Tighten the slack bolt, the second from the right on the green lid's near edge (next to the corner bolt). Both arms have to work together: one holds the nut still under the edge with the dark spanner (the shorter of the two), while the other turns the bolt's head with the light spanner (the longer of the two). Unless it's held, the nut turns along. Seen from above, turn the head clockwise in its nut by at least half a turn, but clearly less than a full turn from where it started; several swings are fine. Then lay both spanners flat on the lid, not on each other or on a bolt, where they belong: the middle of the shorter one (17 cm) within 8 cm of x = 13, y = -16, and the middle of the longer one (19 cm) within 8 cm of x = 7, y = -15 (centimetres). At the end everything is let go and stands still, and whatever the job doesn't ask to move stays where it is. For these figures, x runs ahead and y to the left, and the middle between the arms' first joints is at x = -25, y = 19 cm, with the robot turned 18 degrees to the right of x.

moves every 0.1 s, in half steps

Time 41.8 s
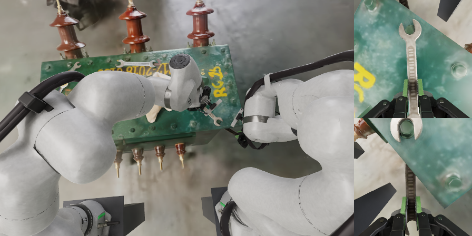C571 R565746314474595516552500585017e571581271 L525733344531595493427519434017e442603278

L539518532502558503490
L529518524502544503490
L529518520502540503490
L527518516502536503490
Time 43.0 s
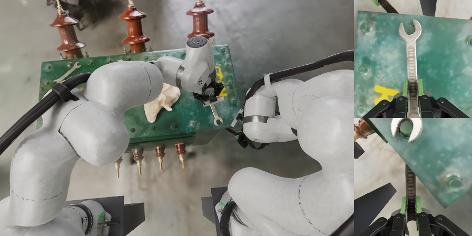C571 R565746314473595516552500585017e571581271 L534733349525595480406520473017e445615287

L507518503503506505490
L506518501503504505490
L504516502503502505490
L503516501
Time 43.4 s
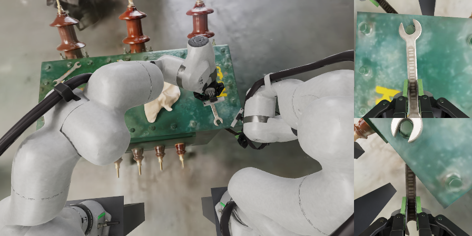C571 R565746314473595516552500585017e571581271 L535733350525595480405519474017e445616287

L503516501
L503516501
L498510501501496509490
L496506500500492514490
L487494498496480524490
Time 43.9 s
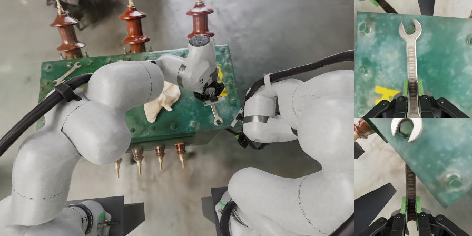C571 R565746314473595516552500586017e571581271 L534733350523595479405517473017e446616287

L479482497494468532490
L467472497493458530490
L457464499495452526490
L440462498497446521490
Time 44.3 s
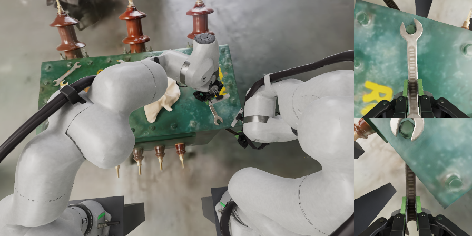C571 R565746314473595516552500586017e571581271 L531732349516596478410505457017e447615285

L425458497500444514490
L419458487499440510490
L414464468500440507490
L422470447499438506490
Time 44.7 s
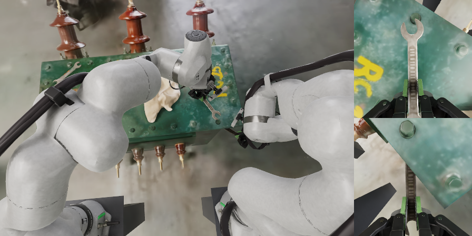C571 R565746314473595516552500586017e571581271 L525729352516597482422501437017e445610283

L429476431501438506490
L435478422501438506490
L438480419501440506490
L441480417501440506490
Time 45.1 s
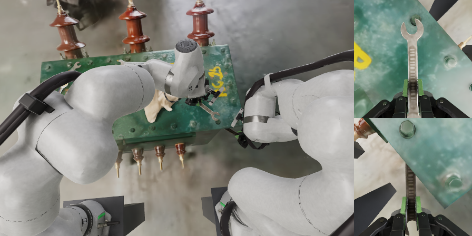C571 R565746314473595516552500586017e571581271 L520728346519597487442501419017e442602277

L442480418501438506490
L447480418500438504490
L449480418499438503490
L454480418499438503490
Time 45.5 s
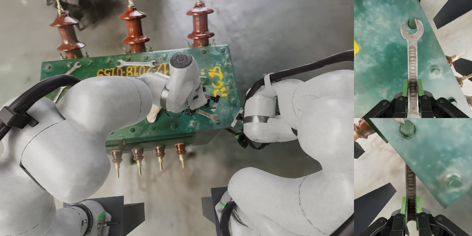C571 R565746314473595516552500586017e571581271 L516728336520598493469500405017e441595269

L458480418501438502490
L463480417501438502490
L465480418500436500490
L471482419500436500490
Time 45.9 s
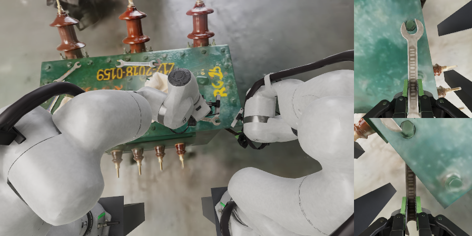C571 R565746314473595516552500586017e571581271 L516728327521598499496500400017e442591263

L473482423500436500490
L479482424500438500490
L481480427500438500490
L486480431500438500490
